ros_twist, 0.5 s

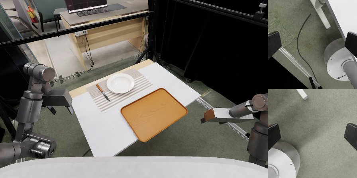R 411 -437 63, 30 -1 -96, -5 -100 -1, 94. L 477 418 62, -1 0 -100, 0 -100 0, 94. Base. Camera 60 -1 708, 68 0 -73, 0 -100 0

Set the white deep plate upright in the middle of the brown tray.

right_twist: {linear: {x: 0.000, y: 0.000, z: 0.000}, angular: {x: 0.00, y: 0.00, z: 0.00}}
right_gripper: {position: 0.094}
left_twist: {linear: {x: 0.000, y: 0.000, z: 0.000}, angular: {x: 0.00, y: 0.00, z: 0.00}}
left_gripper: {position: 0.094}
cmd_vel: {linear: {x: 0.021, y: -0.043}, angular: {z: 0.042}}
